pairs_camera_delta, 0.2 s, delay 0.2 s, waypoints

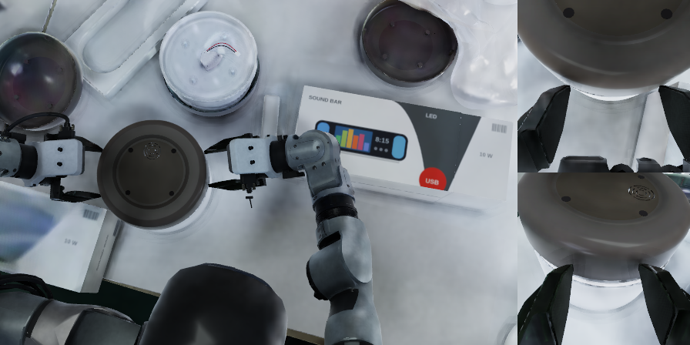R -71 -8 880, -91 15 38, -11 -99 11, 46. L -257 1 878, 67 14 73, 0 98 -19, 67. Camera 978, 0 -21 -98

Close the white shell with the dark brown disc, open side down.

R: position x=-10 y=+1 z=-6 rotation rx=+0.7 ry=-1.7 rz=-1.4 grip=-1 | L: position x=+6 y=-13 z=-11 rotation rx=+3.3 ry=+1.8 rz=+0.3 grip=-1
